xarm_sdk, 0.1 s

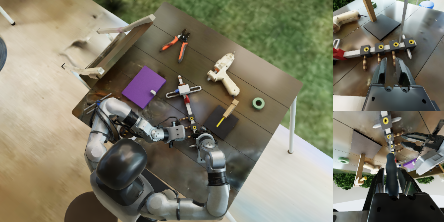R 325 -97 152, 43 38 -82, -60 80 5, 27. L 301 -46 34, 59 -55 -59, -73 -68 -9, 18. Camera 51 -151 1237, 23 19 -96, 61 -79 -1
right.set_servo_cartesian([325.5, -97.1, 152.2, 176.5, 34.9, -145.1])
right.set_gripper_position(280)
left.set_servo_cartesian([301.0, -46.1, 34.4, -171.1, -53.7, -54.1])
left.set_gripper_position(192)

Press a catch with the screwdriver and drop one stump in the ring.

right.set_servo_cartesian([328.2, -91.0, 160.1, 179.5, 36.4, -140.8])
right.set_gripper_position(0)
left.set_servo_cartesian([300.8, -53.3, 34.0, -178.5, -56.6, -41.7])
left.set_gripper_position(184)
